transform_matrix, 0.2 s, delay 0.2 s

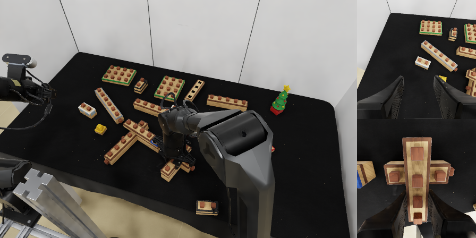R 229 -54 49, 0 2 -100, -29 -96 -2, 31. L 232 352 225, 66 12 -74, 18 -98 0, 48. Camera -133 -193 736, 60 20 -77, 32 -95 0
right matrix: 0.956 -0.293 0.004 0.229 -0.293 -0.956 0.018 -0.054 -0.002 -0.018 -1.000 0.049; gripper: 0.031
left matrix: 0.729 0.185 0.659 0.232 0.138 -0.983 0.123 0.352 0.670 0.002 -0.742 0.225; gripper: 0.048

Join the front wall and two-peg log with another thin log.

right gripper: 0.029
left matrix: 0.730 0.184 0.658 0.232 0.138 -0.983 0.121 0.352 0.670 0.002 -0.743 0.225
